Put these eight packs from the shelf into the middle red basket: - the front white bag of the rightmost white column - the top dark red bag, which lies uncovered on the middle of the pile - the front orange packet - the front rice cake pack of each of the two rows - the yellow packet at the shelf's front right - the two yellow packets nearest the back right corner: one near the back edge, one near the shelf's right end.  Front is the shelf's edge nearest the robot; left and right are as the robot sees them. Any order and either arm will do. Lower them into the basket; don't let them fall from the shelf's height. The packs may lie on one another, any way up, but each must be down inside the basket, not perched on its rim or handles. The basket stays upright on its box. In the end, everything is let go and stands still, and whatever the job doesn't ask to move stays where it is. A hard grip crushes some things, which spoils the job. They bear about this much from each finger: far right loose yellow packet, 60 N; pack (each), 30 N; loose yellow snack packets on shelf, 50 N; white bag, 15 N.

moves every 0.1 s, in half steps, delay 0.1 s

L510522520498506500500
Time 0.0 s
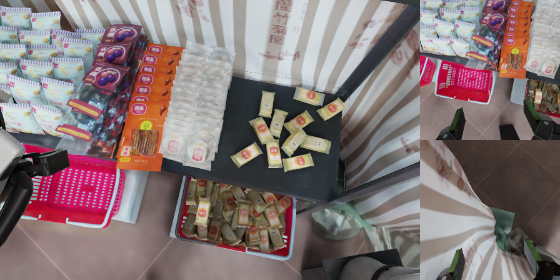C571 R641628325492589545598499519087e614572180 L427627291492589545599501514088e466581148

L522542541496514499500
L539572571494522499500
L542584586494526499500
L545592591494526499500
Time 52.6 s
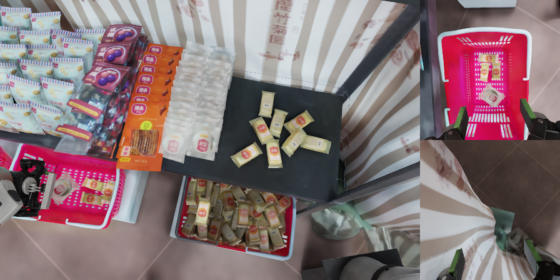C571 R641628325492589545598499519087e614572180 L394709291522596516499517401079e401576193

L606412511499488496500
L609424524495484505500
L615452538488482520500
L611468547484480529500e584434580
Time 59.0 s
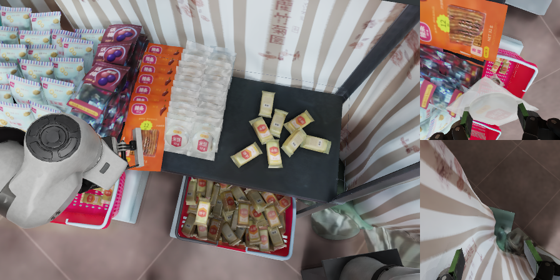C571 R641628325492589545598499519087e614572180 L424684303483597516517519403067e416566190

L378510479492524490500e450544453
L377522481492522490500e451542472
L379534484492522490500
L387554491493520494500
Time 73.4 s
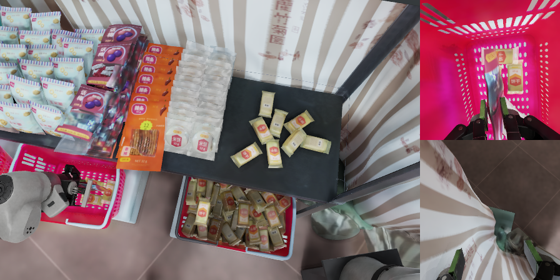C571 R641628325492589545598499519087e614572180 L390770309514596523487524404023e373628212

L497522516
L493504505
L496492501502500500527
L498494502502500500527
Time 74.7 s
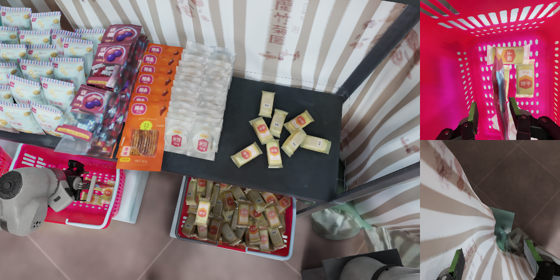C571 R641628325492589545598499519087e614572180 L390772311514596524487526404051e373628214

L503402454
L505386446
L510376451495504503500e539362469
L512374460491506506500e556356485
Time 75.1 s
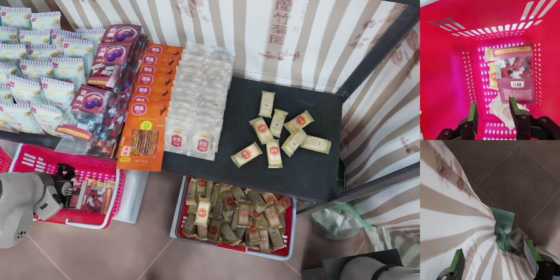C571 R641628325492589545598499519087e614572180 L390749301513596524486525404051e378608207

L515372477485508511500
L516372483485512515500
L517374479484514517500
L521374478482516519500e620378492
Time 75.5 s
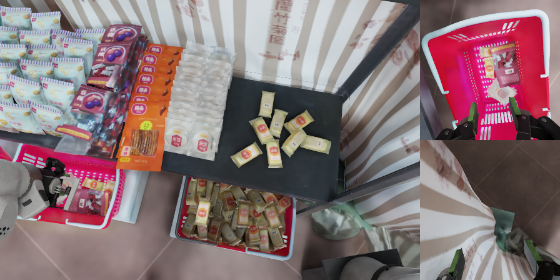C571 R641628325492589545598499519087e614572180 L393722297503599513476514404051e395581206

L538384483481524525500e637386507
L531432490486516518500
L540438486487520522500
L551436488486534528500
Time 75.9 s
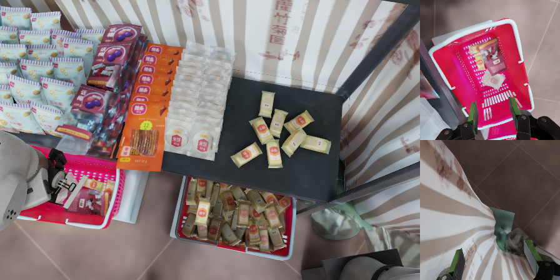C571 R641628325492589545598499519087e614572180 L400705296490599503461499408051e416564206

L575428485481546543500e564472466
L592448488480550549494e551478490
L587460493484548548494
L579476494490544541493
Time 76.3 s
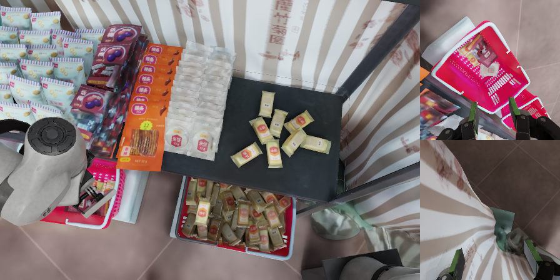C571 R641628325492589545598499519087e614572180 L417694293460592499436471429044e426559204

L576486497490544537500
L580490498489544536500
L581488502490544539500
L581488502490544539500e561488553
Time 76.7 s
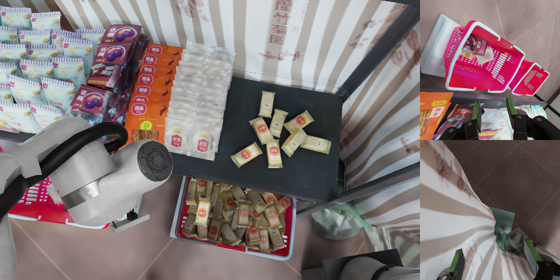C571 R641628325492589545598499519087e614572180 L434692293438578510427447457042e435557211

L580492500490544537500e571492551
L579502504490542539493
L578512508488540540493
L580532516487538544494
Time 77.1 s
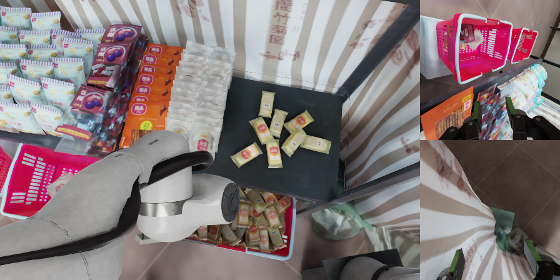C571 R641628325492589545598499519087e614572180 L451693292424559527436424487035e458558221

L580544520487538544500
L568572526489532545500
L563590531489528543500
L549582532491520535500e678624487
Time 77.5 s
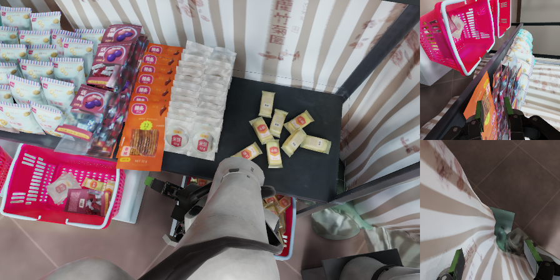C571 R641628325492589545598499519087e614572180 L465707297417535543465407510034e496570227

L538562524495514524500e625606468
L522520513498506510500
L505504503
L494494507
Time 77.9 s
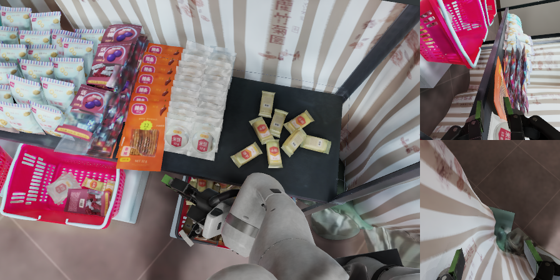C571 R641628325492589545598499519087e614572180 L469715299416527547477404513034e516586224

L501496504
L506498499
hold
hold
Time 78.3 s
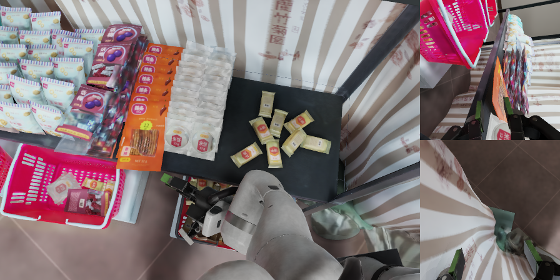C571 R641628325492589545598499519087e614572180 L470714299416527547476404514034e515585225

hold
hold
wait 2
L468506506504500509500
L434510511511500518500
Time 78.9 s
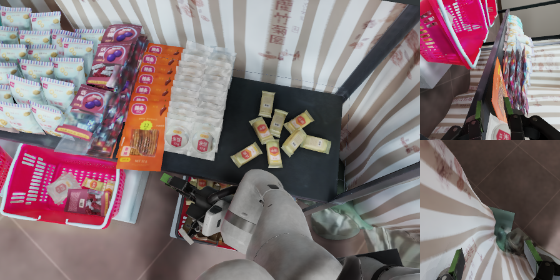C571 R641628325492589545598499519087e614572180 L468714300415525547478403513034e517588226

L420518524509502514500
L430520535503502505500e534554505
L446508536e517530506
L453506529
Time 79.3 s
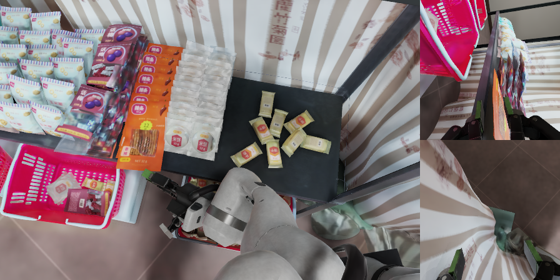C571 R641628325492589545598499519087e614572180 L452717306414518547485402509034e522596228

L481506512
L495502505
L504498501502500498466
L500498500502500500466
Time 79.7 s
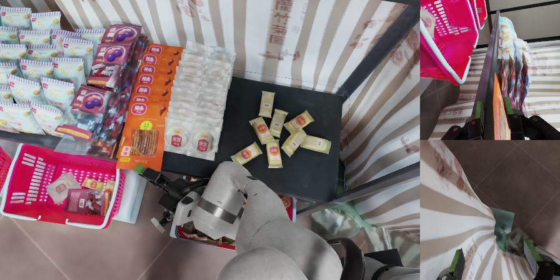C571 R641628325492589545598499519087e614572180 L450718307414517548485402509031e523599229

L498498498500500500469
L498500500500500500478
L500500500500500500488
L502502500500500500494
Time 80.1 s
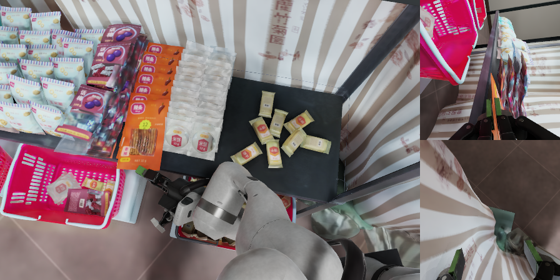C571 R641628325492589545598499519087e614572180 L449718307414517548485401508006e523599229

L502502500500500500494
L502502500500500500494
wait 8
L498482491
L496462481
L493448474
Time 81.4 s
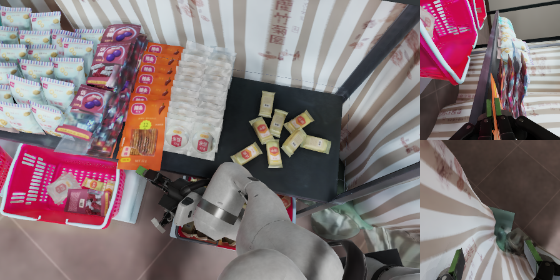C571 R641628325492589545598499519087e614572180 L450716306414517548485401508006e522596227

L493448476
L492470488
L495488497
L494496501
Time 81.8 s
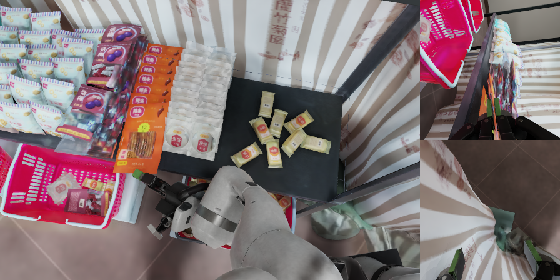C571 R641628325492589545598499519087e614572180 L449709303414517548485402509005e519589224

L496498501
L496498501
L496496501
L496496499
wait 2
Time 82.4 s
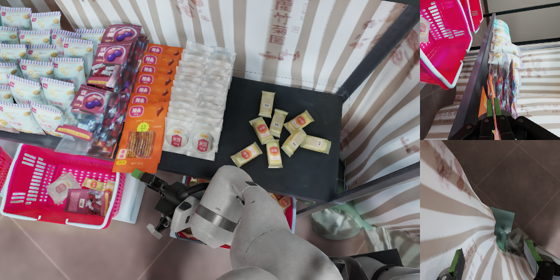C571 R641628325492589545598499519087e614572180 L449709303414517548485401508005e519589224

hold
hold
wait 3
L503466505506500493495
L505434507511500488495
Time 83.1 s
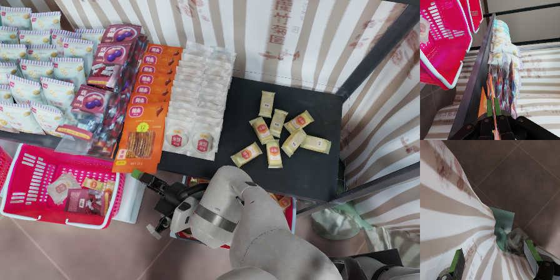C571 R641628325492589545598499519087e614572180 L449707303414517549484401506005e513584223

L505390507514498480495
L502372509519498475495
L489372506527490469495e273370495
L469380500531478466495e141416570
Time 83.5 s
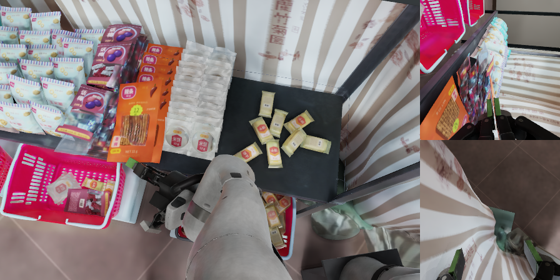C571 R641628325492589545598499519087e614572180 L449683305416525549466406490005e485565222

L448410496534466464495e146480583
L428422494539454457495e159522559
L400444488541442451495e209544518
L393460486542438453495e275554475
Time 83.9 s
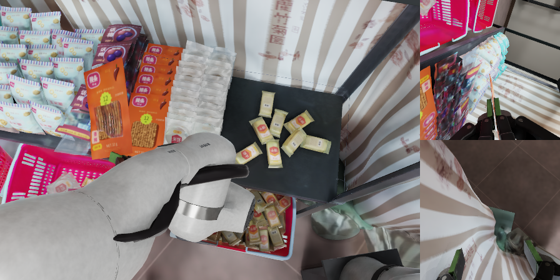C571 R641628325492589545598499519087e614572180 L438671304413536534452422460005e439560226

L403480484535446460495e353548450
L424496484529456469495
L432504484527458469495
L426514485524454462495
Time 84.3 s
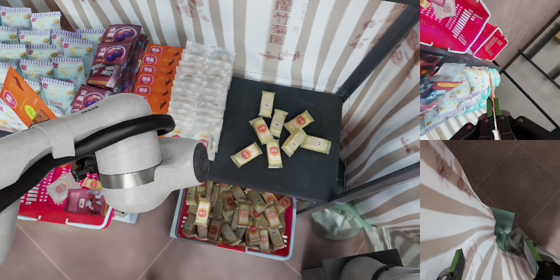C571 R641628325492589545598499519087e614572180 L419669300417555511457450425005e408570217

L424534484524456460495
L428552483525460458495
L442586482523470458495
L447608481523476456495
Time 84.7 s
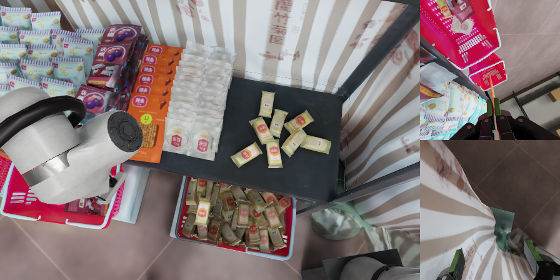C571 R641628325492589545598499519087e614572180 L404680297437578500471477407005e394582201

L463630482519486459495
L478632487515496464495
L487634491512500470495e480540478
L487634491514500470495e482538488
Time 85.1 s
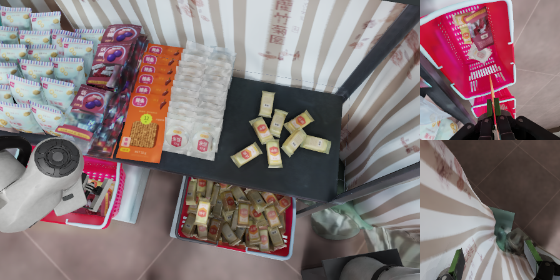C571 R641628325492589545598499519087e614572180 L400709292461592507473496404005e385597188

L487632502518500473495
L496634511519498475495
L512636529525496479495
L518634542530496484495e461610529
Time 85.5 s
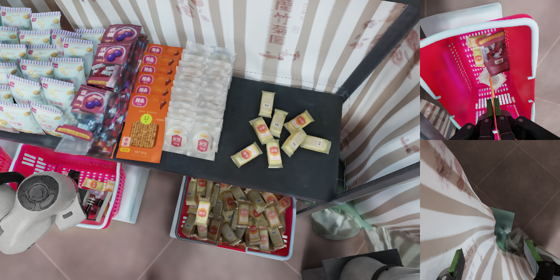C571 R641628325492589545598499519087e614572180 L401737294480596520476515404005e379613187

L514614542529496489495e473592533
L510598539524496495495
L504570531513496498495
L501562516504498499495
